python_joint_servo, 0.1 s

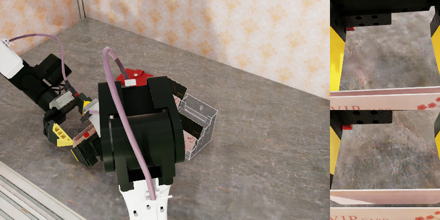R joints 43 109 45 27 -37 -24, 246 63 43, 5 87 -48, 100 -6 -1, 85. L joints -7 103 37 -1 70 67, 250 98 49, -5 -94 -33, -100 6 -2, 85. Camera -122 -392 652, 62 40 -68, 54 -84 0
right.servo_j([0.748, 1.909, 0.783, 0.474, -0.651, -0.427])
right.gripper.move(0.085)
left.servo_j([-0.123, 1.789, 0.642, -0.011, 1.213, 1.172])
left.gripper.move(0.085)

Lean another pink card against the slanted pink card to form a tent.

right.servo_j([0.752, 1.911, 0.787, 0.488, -0.644, -0.419])
right.gripper.move(0.081)
left.servo_j([-0.127, 1.801, 0.659, -0.039, 1.202, 1.183])
left.gripper.move(0.082)
